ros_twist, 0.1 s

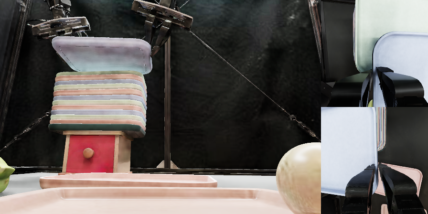R 168 46 304, 43 32 -85, 0 -94 -35, 5. L 222 279 310, 16 -25 -95, 1 -97 26, 5. Camera -310 15 36, 97 1 26, 0 -100 1

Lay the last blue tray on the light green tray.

right_twist: {linear: {x: 0.150, y: 0.053, z: -0.051}, angular: {x: -0.01, y: -0.01, z: -0.10}}
right_gripper: {position: 0.000}
left_twist: {linear: {x: 0.169, y: 0.048, z: -0.058}, angular: {x: -0.03, y: 0.00, z: -0.10}}
left_gripper: {position: 0.000}
